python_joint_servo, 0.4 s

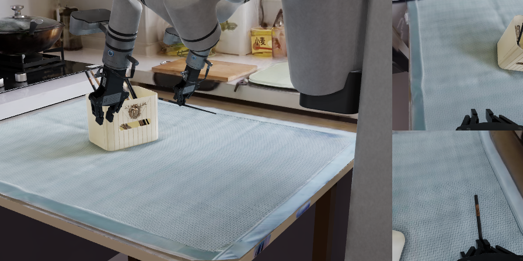R joints 69 101 -148 -49 -127 -54 251, 501 -150 55, 42 -8 -90, -18 -98 0, 5. L joints -13 -83 90 104 127 85 -189, 370 327 153, 37 -8 -92, -20 -98 1, 20. Camera -435 1183 511, 52 -79 -32, -84 -55 -1
right.servo_j([1.196, 1.765, -2.591, -0.856, -2.219, -0.951, 4.375])
right.gripper.move(0.005)
left.servo_j([-0.236, -1.445, 1.565, 1.808, 2.221, 1.485, -3.307])
left.gripper.move(0.020)

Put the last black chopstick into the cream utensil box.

right.servo_j([1.197, 1.765, -2.589, -0.848, -2.215, -0.950, 4.373])
right.gripper.move(0.000)
